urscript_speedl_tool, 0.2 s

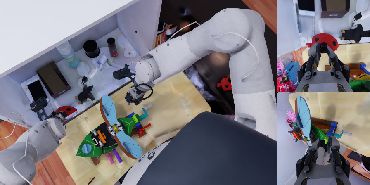R -36 962 257, -35 91 -24, 75 42 51, 23. L -373 1056 220, -18 85 49, 83 -13 54, 18. Camera 1150, 0 95 30, 100 0 0

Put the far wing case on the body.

speedl(in_tool([0.000, 0.000, 0.000, 0.00, 0.00, 0.00]), a=5) # right
rq_move(206) # right
speedl(in_tool([0.006, 0.094, -0.208, -0.13, -0.21, -0.15]), a=5) # left
rq_move(255) # left
